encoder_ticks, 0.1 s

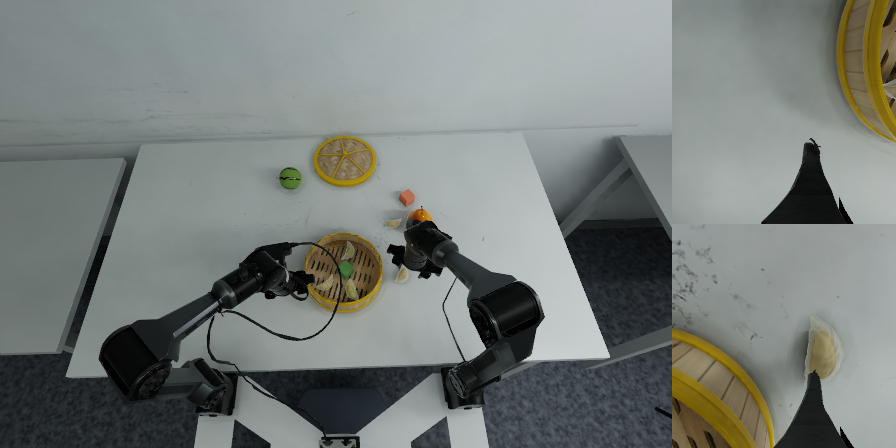R joints 21 94 -57 -5 53 56, 283 -204 68, 10 -4 -99, -50 -87 -1, 54. L joints -43 79 -54 4 55 -50, 214 112 124, 20 -13 -97, 8 -99 15, 53. Camera -130 -6 996, 52 0 -86, -2 -100 -2
2285,3116,1401,1986,2647,2682,54,1562,2949,1436,2089,2674,1477,53

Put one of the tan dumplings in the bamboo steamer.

2303,3137,1386,1977,2654,2704,54,1598,2909,1469,2081,2661,1543,54
